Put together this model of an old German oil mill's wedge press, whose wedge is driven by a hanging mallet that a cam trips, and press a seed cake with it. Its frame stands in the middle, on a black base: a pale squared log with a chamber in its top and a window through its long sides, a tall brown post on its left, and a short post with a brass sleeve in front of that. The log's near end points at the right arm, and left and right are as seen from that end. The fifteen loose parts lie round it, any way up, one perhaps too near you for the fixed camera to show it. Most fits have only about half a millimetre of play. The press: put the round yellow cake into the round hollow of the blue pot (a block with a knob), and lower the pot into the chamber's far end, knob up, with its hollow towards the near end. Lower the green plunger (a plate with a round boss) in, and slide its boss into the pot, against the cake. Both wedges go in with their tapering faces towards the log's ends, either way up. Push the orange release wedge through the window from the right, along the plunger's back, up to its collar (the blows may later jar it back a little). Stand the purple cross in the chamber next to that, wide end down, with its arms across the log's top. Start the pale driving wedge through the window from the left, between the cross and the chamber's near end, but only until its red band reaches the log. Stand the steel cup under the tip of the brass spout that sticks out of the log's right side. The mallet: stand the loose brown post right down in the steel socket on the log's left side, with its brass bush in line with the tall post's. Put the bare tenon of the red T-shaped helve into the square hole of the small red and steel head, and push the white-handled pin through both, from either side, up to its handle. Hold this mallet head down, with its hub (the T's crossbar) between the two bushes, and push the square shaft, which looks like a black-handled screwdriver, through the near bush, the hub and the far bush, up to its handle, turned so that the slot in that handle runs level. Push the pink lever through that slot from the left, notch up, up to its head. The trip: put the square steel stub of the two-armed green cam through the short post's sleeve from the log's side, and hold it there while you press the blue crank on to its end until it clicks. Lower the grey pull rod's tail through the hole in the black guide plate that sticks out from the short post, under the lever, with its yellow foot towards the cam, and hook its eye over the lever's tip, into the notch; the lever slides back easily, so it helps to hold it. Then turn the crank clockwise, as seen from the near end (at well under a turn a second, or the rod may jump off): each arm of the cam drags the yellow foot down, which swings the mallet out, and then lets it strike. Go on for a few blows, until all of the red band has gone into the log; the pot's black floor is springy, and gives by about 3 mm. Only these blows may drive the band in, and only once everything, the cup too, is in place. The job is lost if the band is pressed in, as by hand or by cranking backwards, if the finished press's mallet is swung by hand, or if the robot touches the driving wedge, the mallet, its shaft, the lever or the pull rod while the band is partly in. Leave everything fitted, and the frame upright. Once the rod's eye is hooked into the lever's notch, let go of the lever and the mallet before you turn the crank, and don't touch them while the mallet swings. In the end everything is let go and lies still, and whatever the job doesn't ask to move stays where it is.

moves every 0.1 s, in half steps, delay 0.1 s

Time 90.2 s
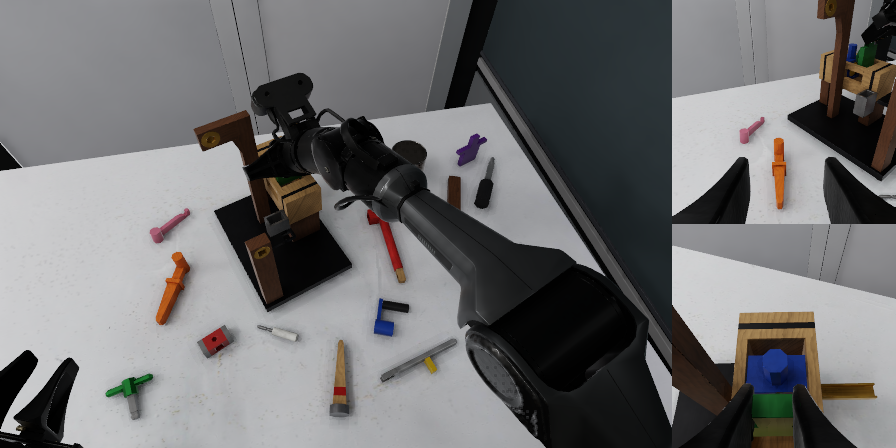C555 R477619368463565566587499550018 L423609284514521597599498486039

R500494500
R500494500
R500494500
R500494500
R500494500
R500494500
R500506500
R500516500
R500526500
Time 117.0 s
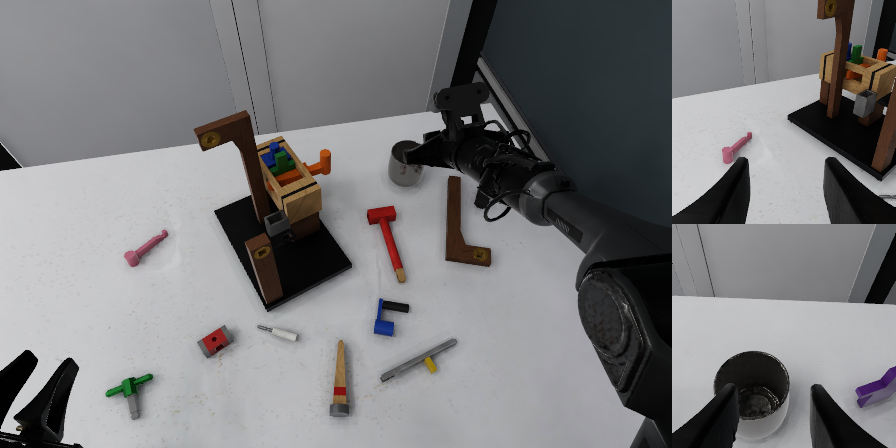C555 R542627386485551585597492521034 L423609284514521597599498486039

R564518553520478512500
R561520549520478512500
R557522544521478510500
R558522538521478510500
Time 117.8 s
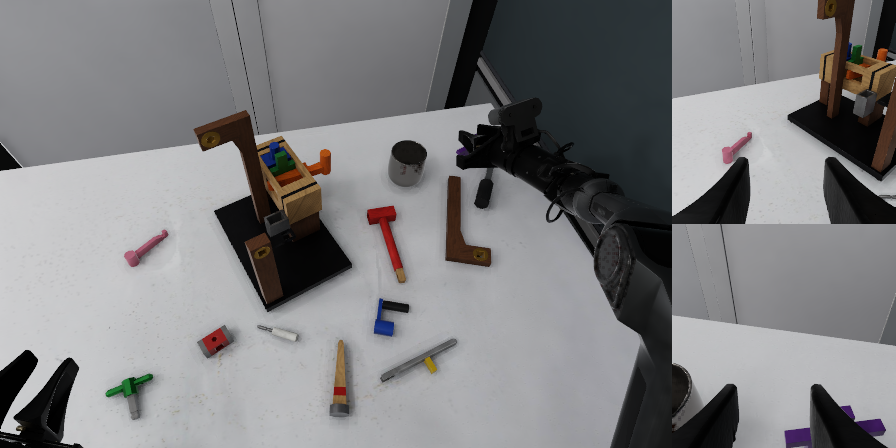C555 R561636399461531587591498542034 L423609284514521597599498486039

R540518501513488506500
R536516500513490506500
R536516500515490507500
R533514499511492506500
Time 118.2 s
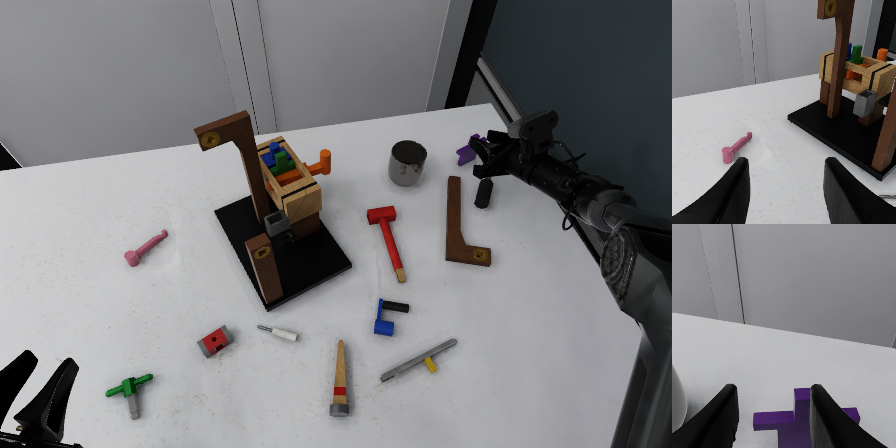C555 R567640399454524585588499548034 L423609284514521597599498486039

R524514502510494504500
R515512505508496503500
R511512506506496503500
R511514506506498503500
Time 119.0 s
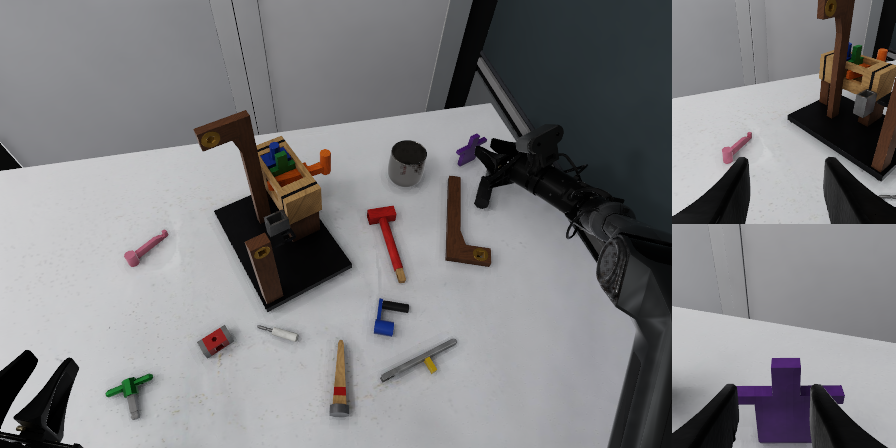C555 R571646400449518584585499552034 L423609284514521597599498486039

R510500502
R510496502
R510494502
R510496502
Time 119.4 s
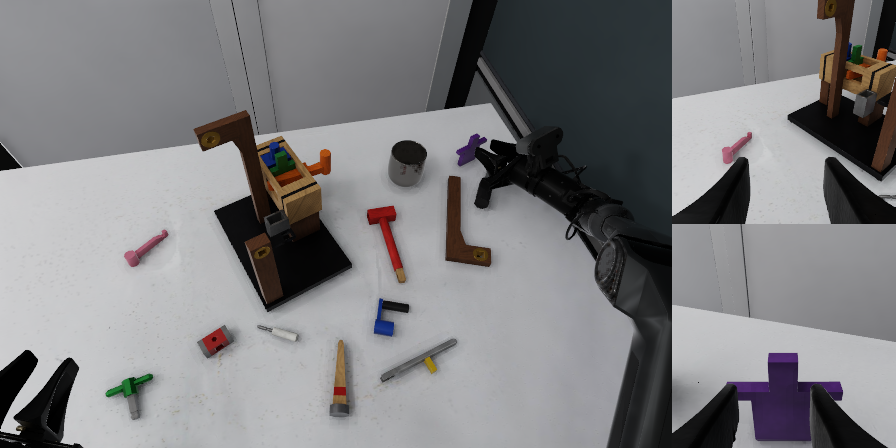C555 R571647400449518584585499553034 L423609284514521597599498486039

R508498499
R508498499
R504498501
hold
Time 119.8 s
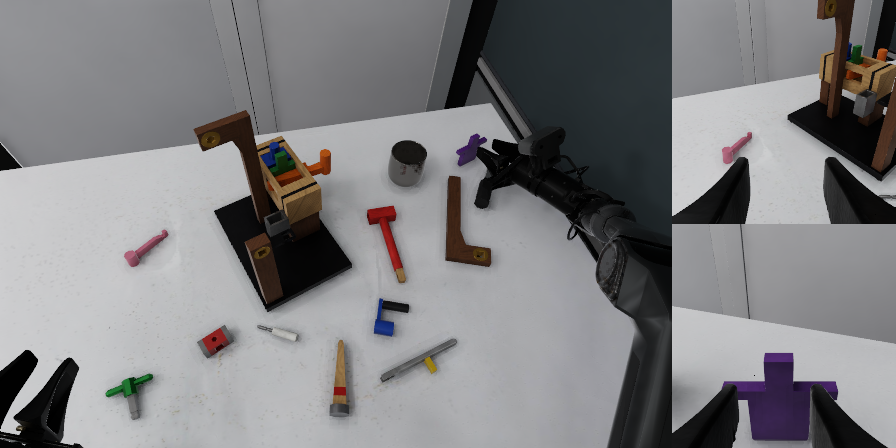C555 R572647400448517584585499553034 L423609284514521597599498486039

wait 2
R494500513
R486502524500502502500
R486504520
R482508521
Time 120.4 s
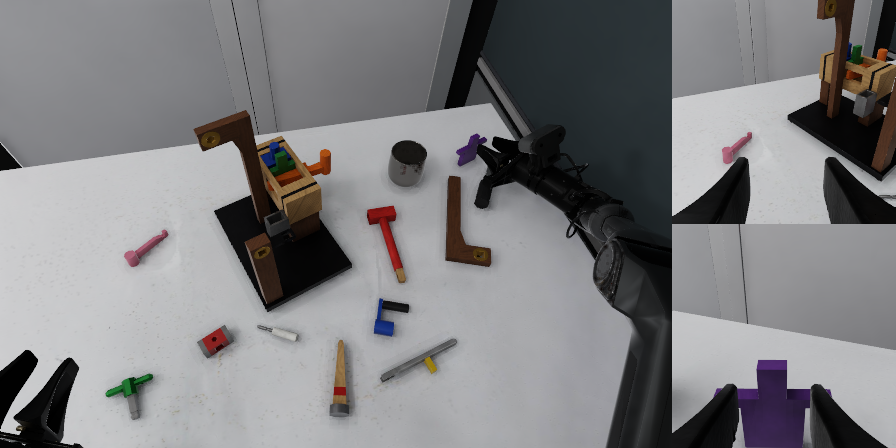C555 R571646402448515584585498552034 L423609284514521597599498486039

R484510522
R486510524498504502500
R489508518
R489508516
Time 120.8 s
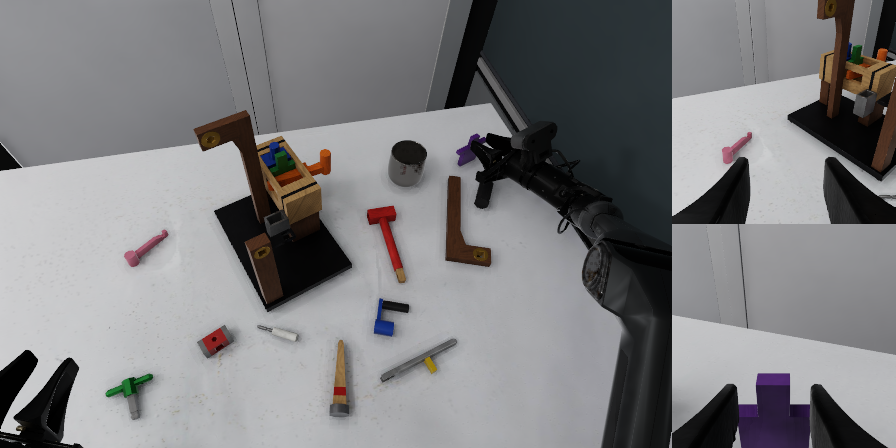C555 R569647405449515584585498552034 L423609284514521597599498486039

R489508516
R492506513
R489508514
R489508514
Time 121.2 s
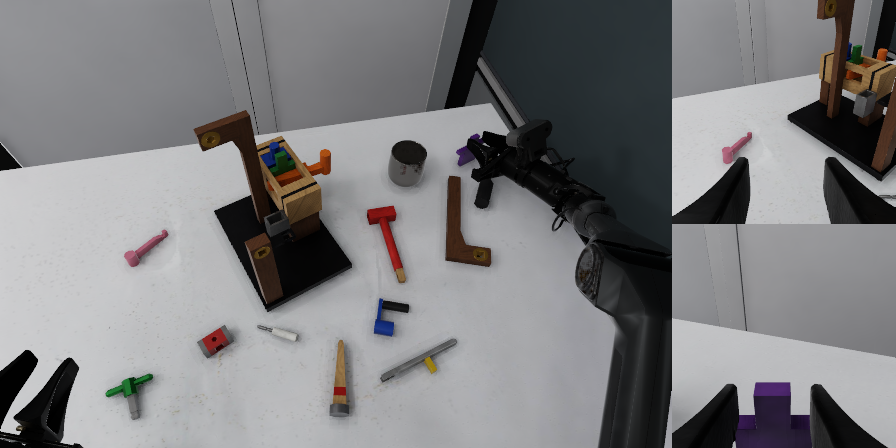C555 R568647407449514585586498552034 L423609284514521597599498486039

R490508512
R492508509
R495506505
R495506503
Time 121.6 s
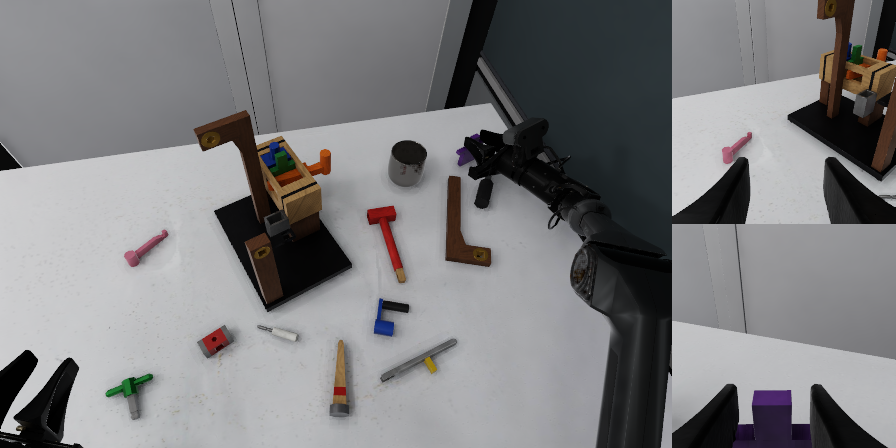C555 R567647409449514585586499552034 L423609284514521597599498486039

R497506504
R497506504
R495506503
R496504501
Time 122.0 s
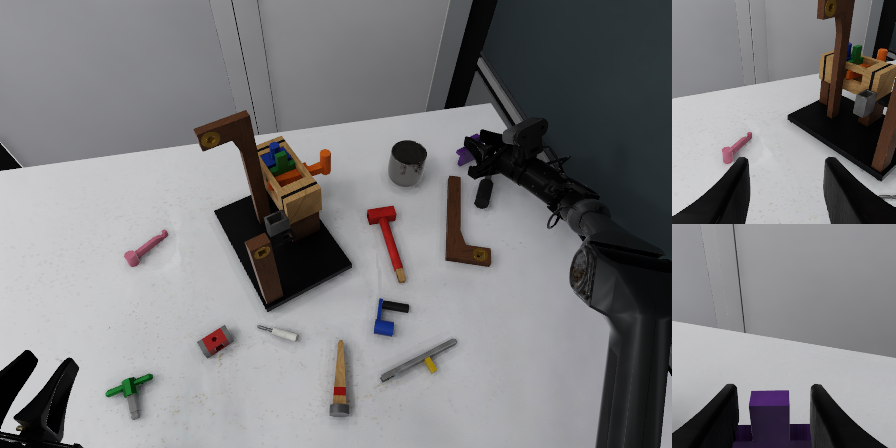C555 R567648409450515585586499551034 L423609284514521597599498486039

R498504500
hold
hold
hold
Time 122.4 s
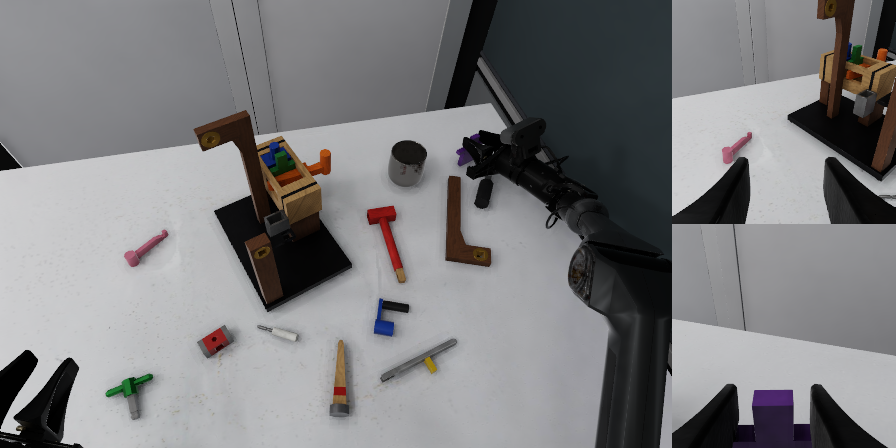C555 R567648409450516585586499551034 L423609284514521597599498486039

R500500500500500498465
R500500500500500498465
R500500500500500498480
R500500500500500498483
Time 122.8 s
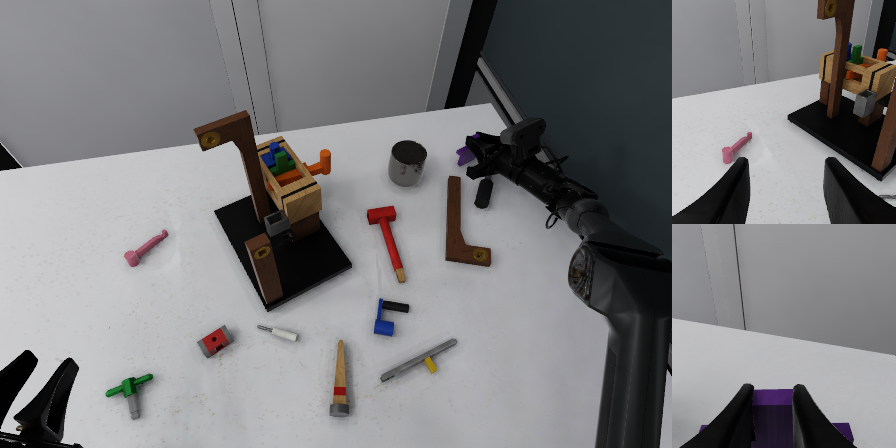C555 R567648409450516585586499551018 L423609284514521597599498486039

R500500500500500500483
R500500500500500500483
R496454501
R487410504502500500490
R458384507510502502490
R427372510518502503490
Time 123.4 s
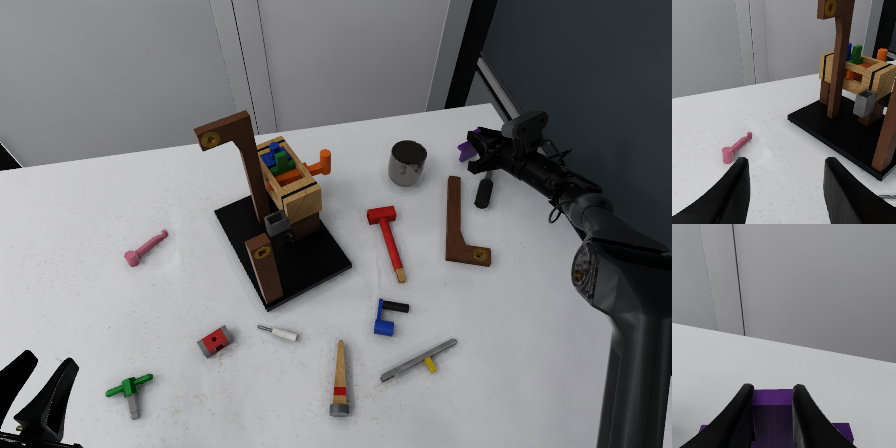C555 R566642409450517585586498550018 L423609284514521597599498486039

R403384508519502505490
R391396506519502505490
R389404499519504505490
R389406495517506507490
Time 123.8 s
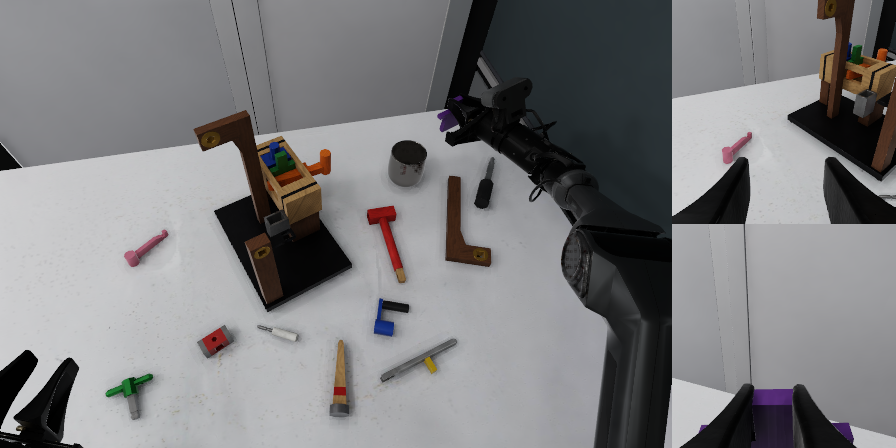C555 R551625411451508587587495550018 L423609284514521597599498486039

R406418490515508507490
R419430486511508506490
R428440484509508506490
R457458489508506503490
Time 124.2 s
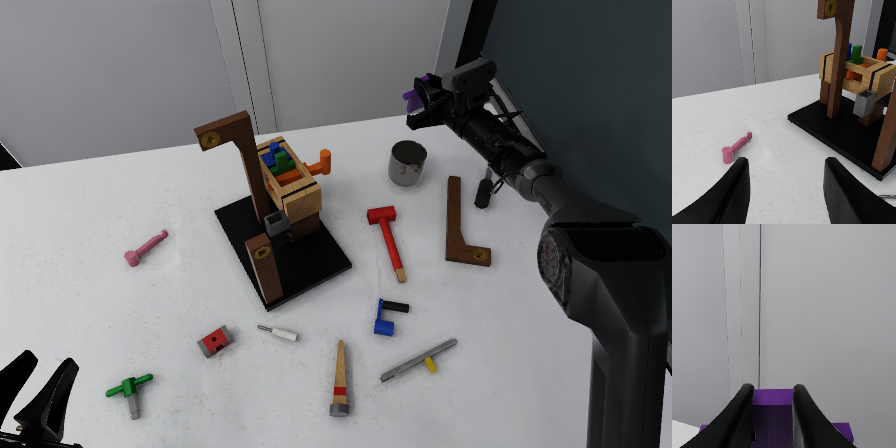C555 R534613410453501588588493547018 L423609284514521597599498486039

R456460484506504503490
R449458479505504505490
R439456476505506505490
R426454469505504505490
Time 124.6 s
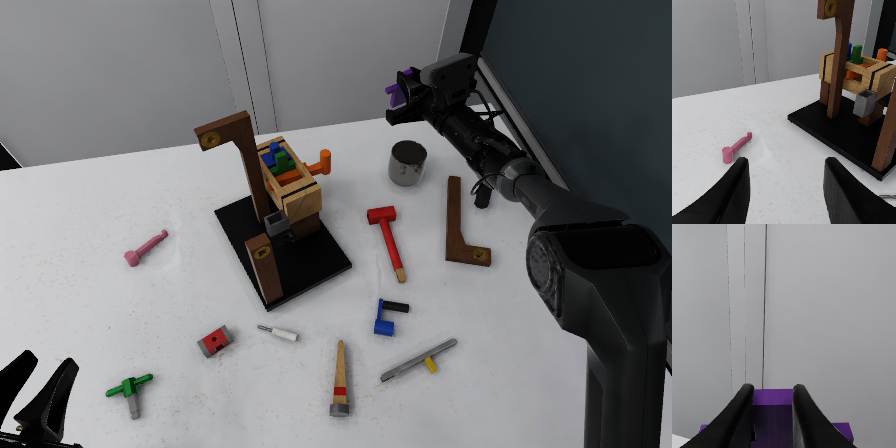C555 R526609407455499590589493544018 L423609284514521597599498486039

R425456465503504505490
R433460464501504504490
R436464461
R434468456499504504490
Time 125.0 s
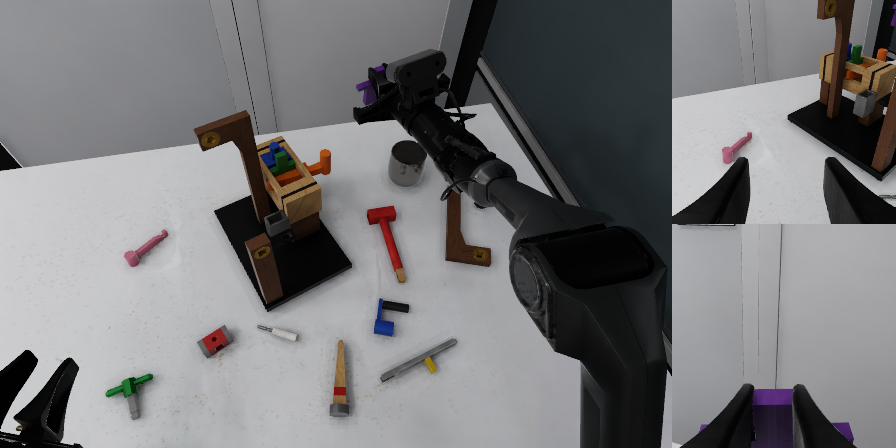C555 R513604402457499590590493543018 L423609284514521597599498486039

R438472457
R437476453497504504490
R438480447496504501490
R442482448496502501490
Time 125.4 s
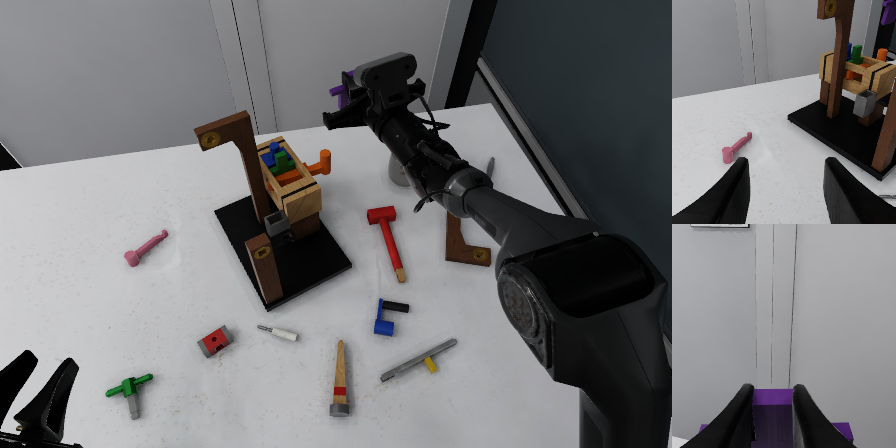C555 R502601395458501591591495542018 L423609284514521597599498486039

R443486444494502501490
R443490440494500501490
R444492438492500501490
R446498434492498501490
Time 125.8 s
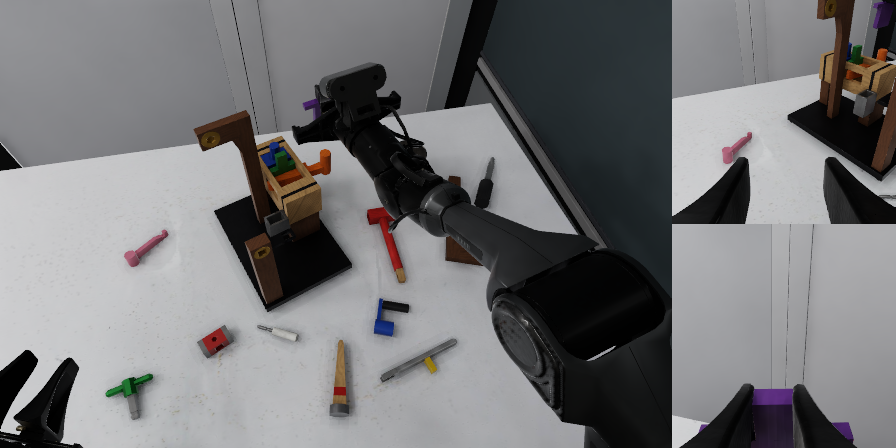C555 R491601385458506591591496542018 L423609284514521597599498486039

R450502435490498500490
R456504438492498501490
R466500452494500501490
R477508466496500499490
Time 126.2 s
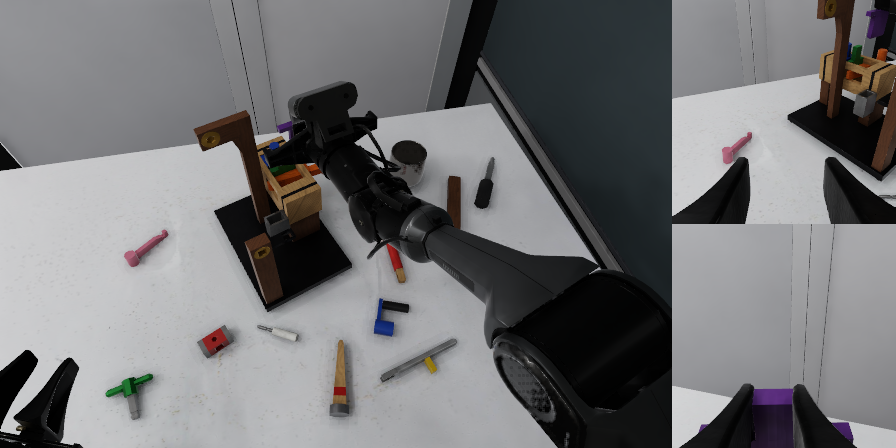C555 R482603375456512589590498544018 L423609284514521597599498486039

R486514477
R491518484498500502490
R490514488
R493508491
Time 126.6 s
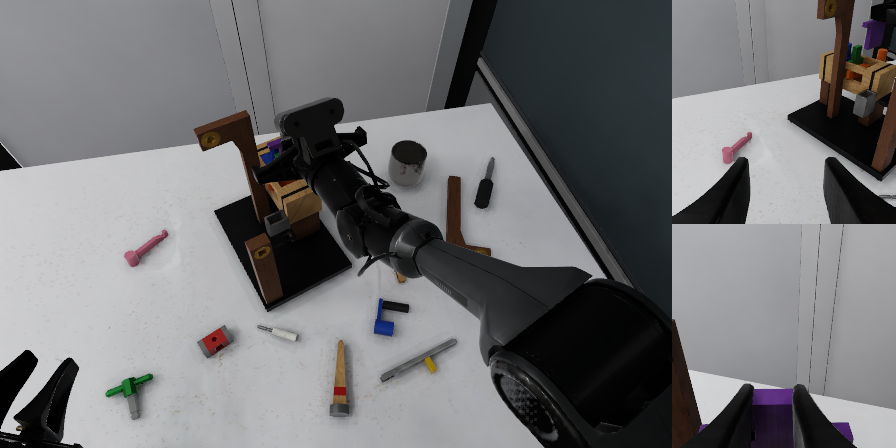C555 R479607370456516588589498545018 L423609284514521597599498486039

R493506493504500503490
R495508493
R495510495502500500490
R495510495
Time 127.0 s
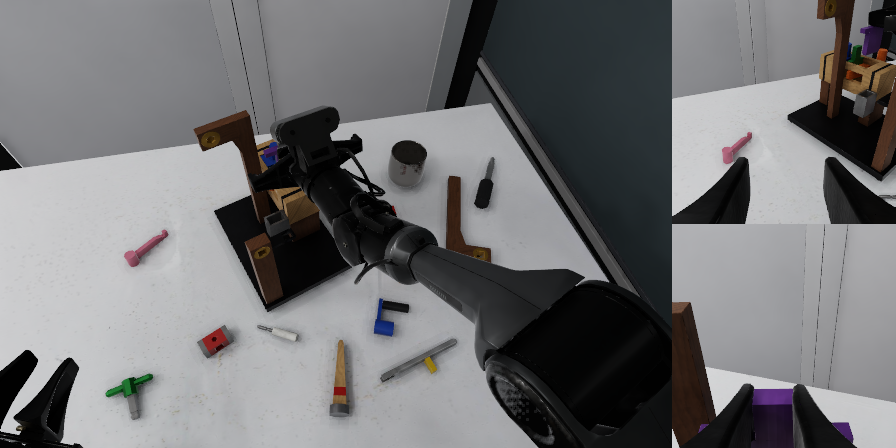C555 R478609369455516588589498546018 L423609284514521597599498486039

R496506497
hold
hold
R504496501
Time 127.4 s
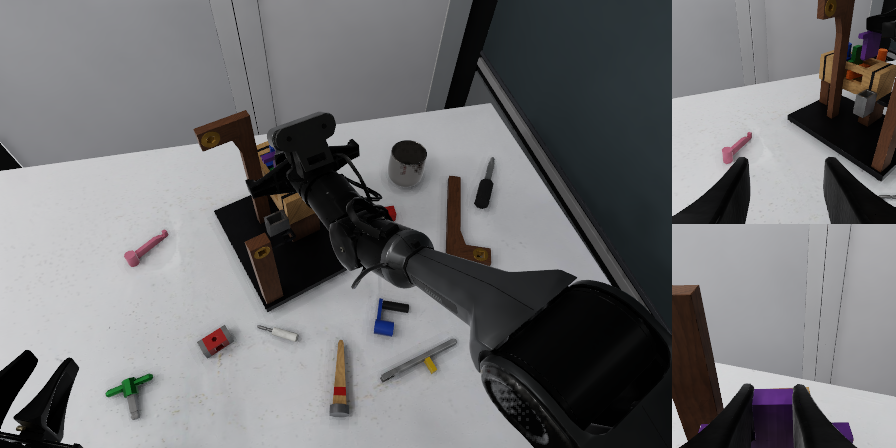C555 R477610368455517588589498546018 L423609284514521597599498486039

R504496501
R502496500
hold
hold
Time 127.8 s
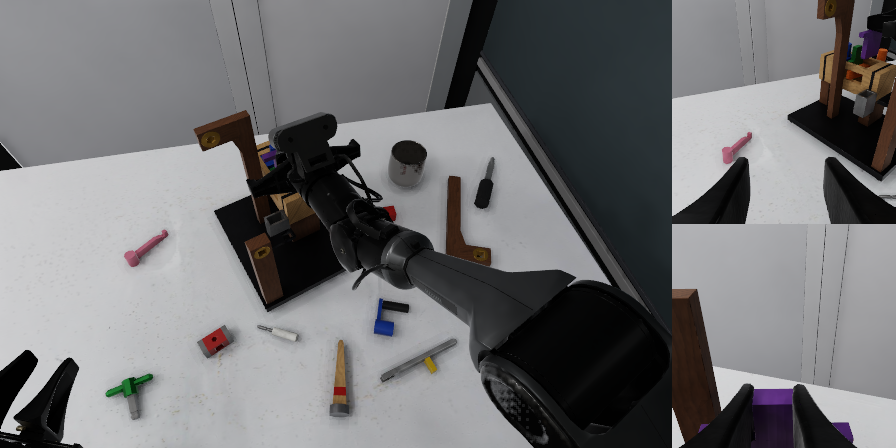C555 R477610368455515588589498545018 L423609284514521597599498486039

hold
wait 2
R500506500
R502508500
R502512500
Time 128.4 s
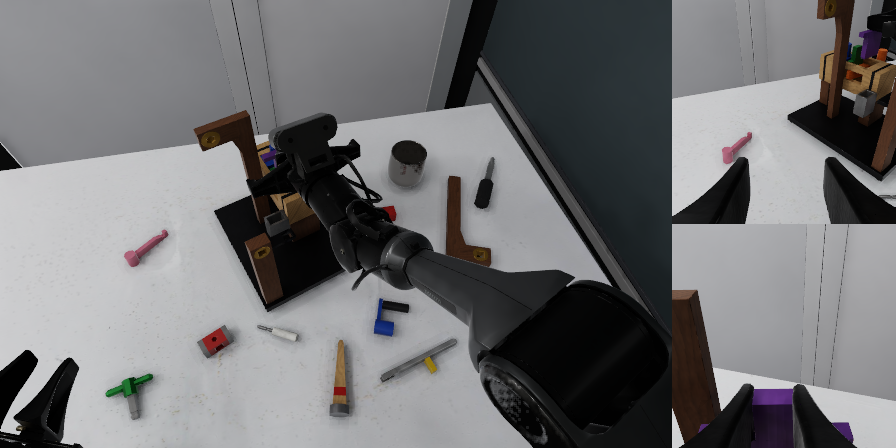C555 R477610368455515588589498545018 L423609284514521597599498486039

R502514500
R500512500
R500508500
R498506500
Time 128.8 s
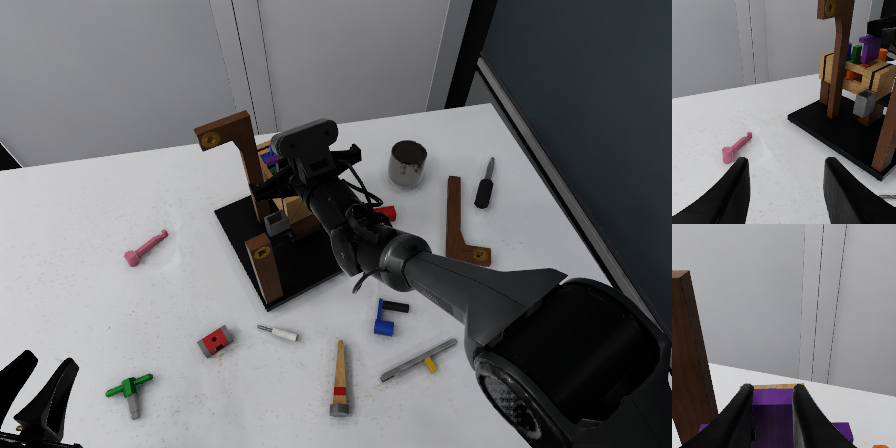C555 R478612368456515588589498545018 L423609284514521597599498486039

R498504500
R498504500
R498504500
R496504499
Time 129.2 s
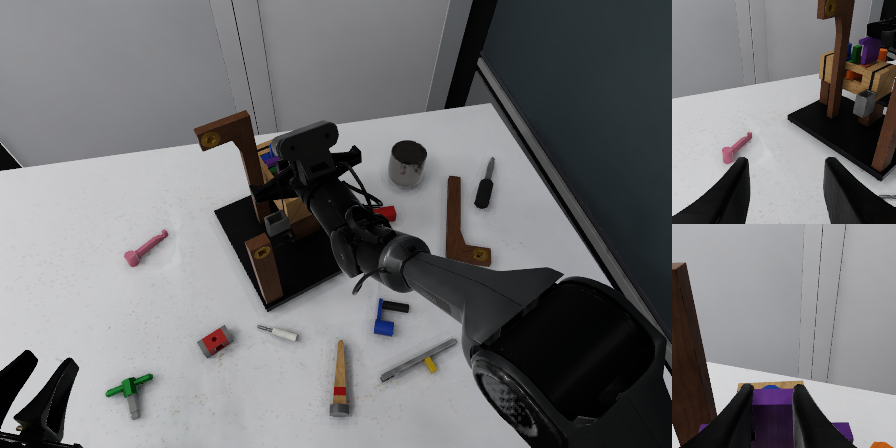C555 R478613368456515589589498545018 L423609284514521597599498486039

R496504497
R496506497
R498510500
R498508500
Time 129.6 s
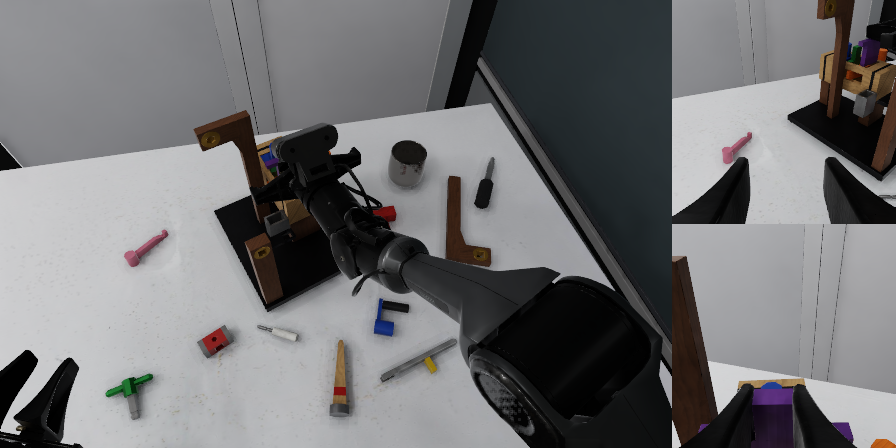C555 R478614368456515589589498545018 L423609284514521597599498486039

R498506500
hold
hold
hold
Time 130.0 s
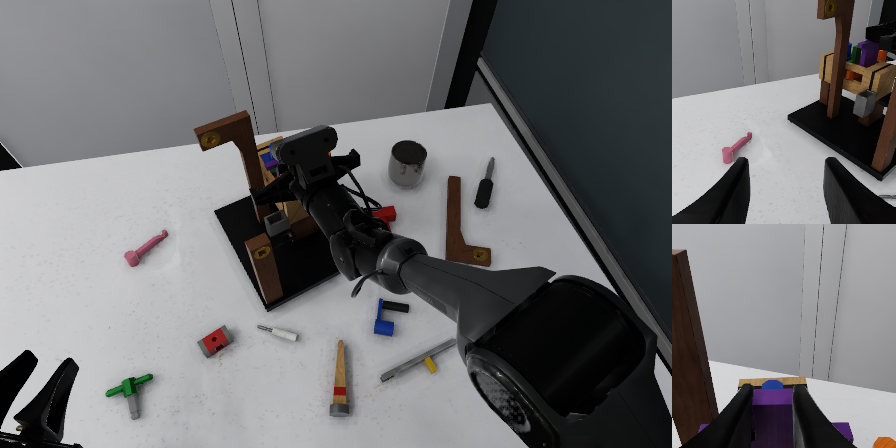C555 R477615368456515588589498545018 L423609284514521597599498486039

hold
hold
hold
hold
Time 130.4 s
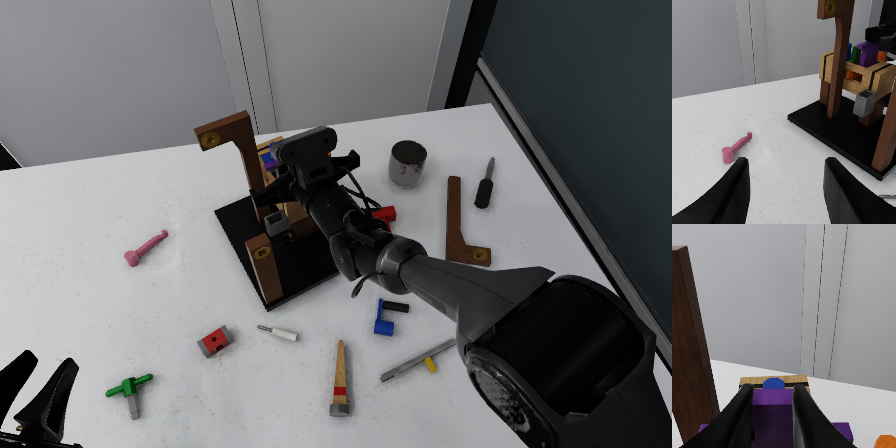C555 R477615368456515588589498545018 L423609284514521597599498486039

hold
R502514500
R502526502
R500526502
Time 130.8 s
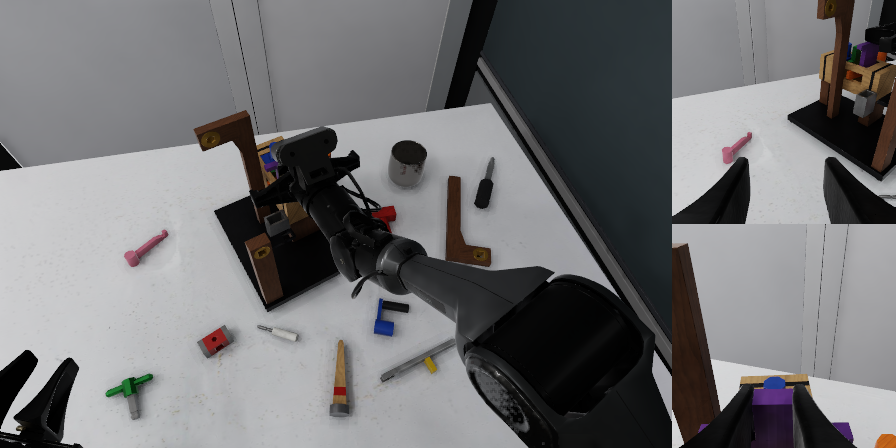C555 R477616368455515588589498545018 L423609284514521597599498486039

R500526502
R498520500
R498520500
R498518500
